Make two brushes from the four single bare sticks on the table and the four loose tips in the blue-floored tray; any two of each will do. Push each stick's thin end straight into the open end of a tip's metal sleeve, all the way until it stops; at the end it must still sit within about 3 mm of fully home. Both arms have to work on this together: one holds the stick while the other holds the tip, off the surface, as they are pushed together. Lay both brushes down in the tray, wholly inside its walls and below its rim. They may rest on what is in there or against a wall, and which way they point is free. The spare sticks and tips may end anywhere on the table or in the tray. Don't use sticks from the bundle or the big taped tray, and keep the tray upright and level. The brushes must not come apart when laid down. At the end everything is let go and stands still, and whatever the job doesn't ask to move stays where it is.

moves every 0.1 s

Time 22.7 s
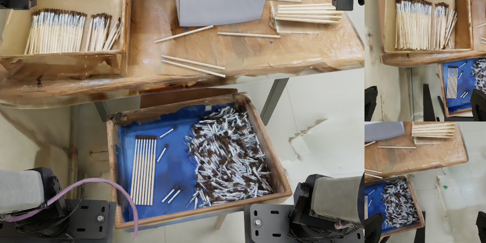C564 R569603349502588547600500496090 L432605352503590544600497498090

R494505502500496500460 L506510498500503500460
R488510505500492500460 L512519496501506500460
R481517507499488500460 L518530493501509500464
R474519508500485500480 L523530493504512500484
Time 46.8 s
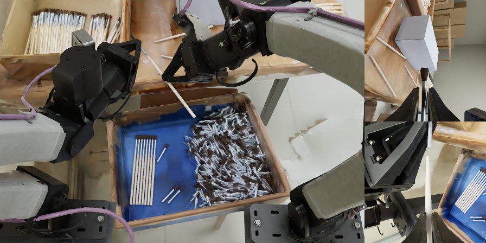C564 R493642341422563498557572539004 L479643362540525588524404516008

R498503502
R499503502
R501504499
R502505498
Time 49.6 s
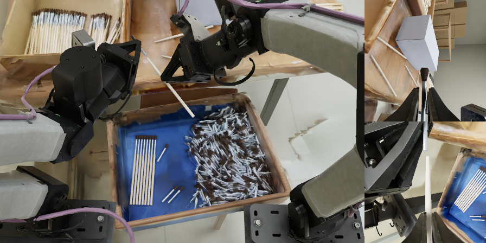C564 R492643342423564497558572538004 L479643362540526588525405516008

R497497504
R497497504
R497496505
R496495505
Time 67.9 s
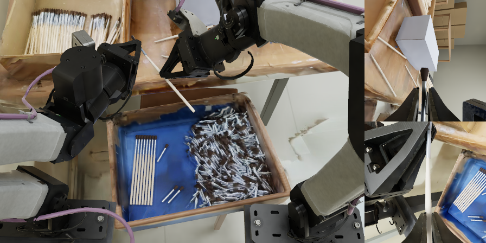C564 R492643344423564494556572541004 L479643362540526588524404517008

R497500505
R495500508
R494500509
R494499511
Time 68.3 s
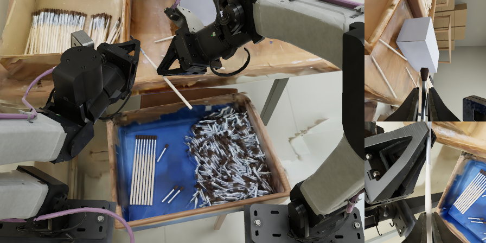C564 R490643346423564493556572540004 L479643362538526589524404517008

R494499511
R494499511
R494500512 L502499499
R496499511 L503499498
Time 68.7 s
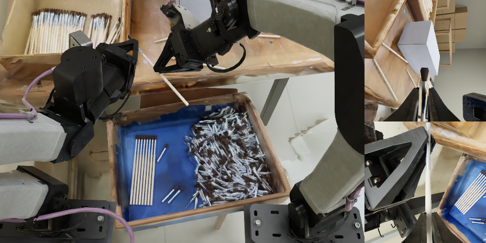C564 R489643347424564492556573539004 L477643363536526590524405518008

R495499513503501501497 L505499498500503500492
R495499515504501501497 L506498498501504499492
R495498515504501501497 L506497498501504499492
R495498516505501501497 L507497497501504499492
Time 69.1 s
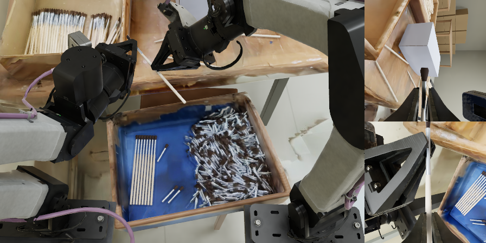C564 R487643348423564491556573539004 L477644363535527590523405519008

R496498515504501501497 L507497497501505500492
R496498514504501501497 L507498497501505500492
R498499511504501501497 L506498496501505501492
R499499510504501501497 L507498496501505501492
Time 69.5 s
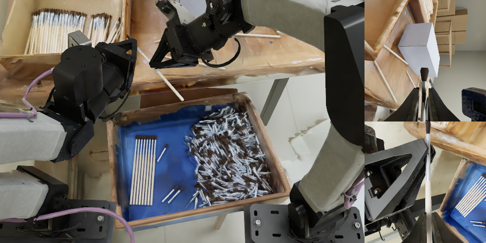C564 R487643349423564491556573539004 L477643363535526590523405519008

R499499510504501501497 L507498496501505500492
R499499510504501501497 L507498496501505500492
R499499510504501501497 L507498496501505500492
R499499510504501501497 L507498496501505501492
R499499510504501501497 L507498496501505500492
R498499509504501501497 L507498496501505500492
R498498509505501501497 L507497496502505500492
R498498509505501501497 L507497496502505500492
R503498502505501501527 L507497496502505500492
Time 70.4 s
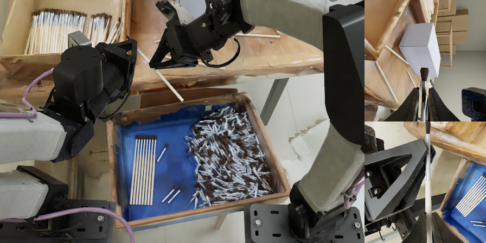C564 R487643349423563491556573539007 L477644363535527590523405519008

R507498495505501501527 L507497496502505500492
R513494494504501501520 L506498497501504500492
R520489489
R530479494502498499500 L494506498500499505492
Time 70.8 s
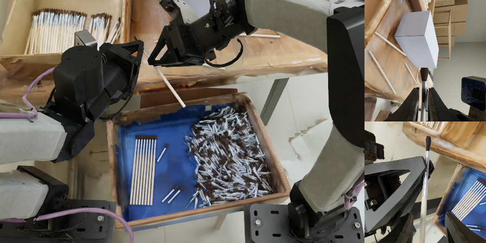C564 R489643351423564495556572541030 L481643362542526587524404517008

R537474494502496498500 L491512496499499508492
R533478497505492496500 L489525490497502515492
R527485495507488494500 L485538484495503520492
R519497493507486493500 L483549480492504525492
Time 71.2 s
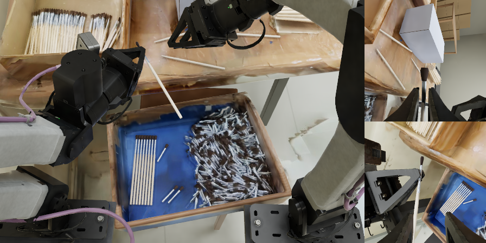C564 R498636357425566499557565551030 L481647359545530584535408515008

R516508495506485491500 L483553479491505527492
R514518497505486490500 L482551479492505527492
R513520499506487490500 L482552478492506528492
R512518500507487490500 L481555478491506529492
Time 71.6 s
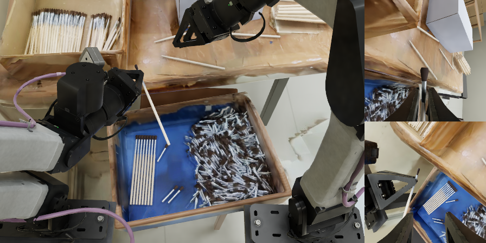C564 R500640360431572497554554564030 L479659353543545578556419515008

R511515502508487490500 L480556478491506529492
R510515504508487490500 L481555478492506529492
R510516503508487490500 L481553479493506529492
R510517502507487490500 L481548484495505528492
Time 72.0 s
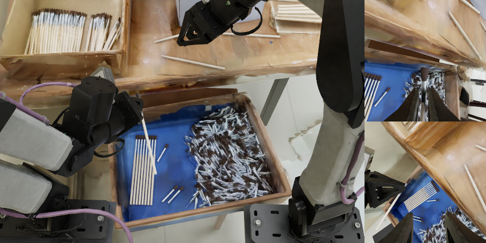C564 R502645365438578500551541576030 L477675345539563567576437515008

R509517502507487490500 L481544490497505527492
R509516503507487490500 L481542493499504527492
R509516504508487490500 L483541497500505527492
R508516504508487490500 L486539503501505526492
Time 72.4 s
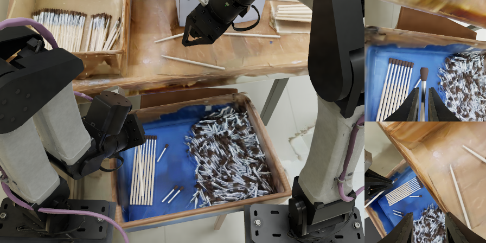C564 R504649370445584502546528585030 L475691339529577557591459509008

R507516504508487490500 L488537508502505526492
R506518505508487491500 L487538508502505526492
R505519505508486491500 L485541506501505527492
R504521504508487491500 L482544503500504526492
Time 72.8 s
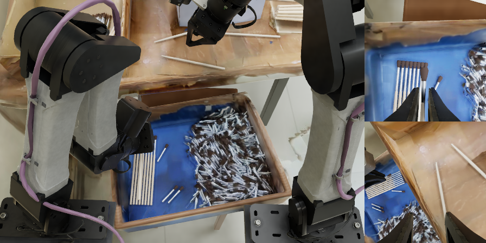C564 R506655374452588506538514591030 L476704341519583553598478499008

R502522504507488492500 L480544501499503525492
R501519502506489493500 L479538500500501522492
R500523499504491494500 L479529499501499517492
R499526496502493495500 L478522498501497513492
